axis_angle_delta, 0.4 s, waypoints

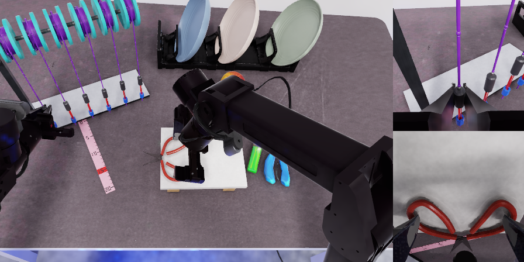R 308 -32 86, 0 35 -94, -100 -2 -1, 91. L 398 255 117, 90 -9 -43, -9 -100 0, 11. Camera 8 -19 712, 50 -8 -86, -3 -100 8

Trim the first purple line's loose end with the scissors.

right position: 0.0 0.0 0.0; rotation: 0.95 -0.25 0.19 0.1; gripper: 9.2
left position: -2.6 -0.7 -0.2; rotation: -0.01 0.06 -1.00 2.2; gripper: 0.0
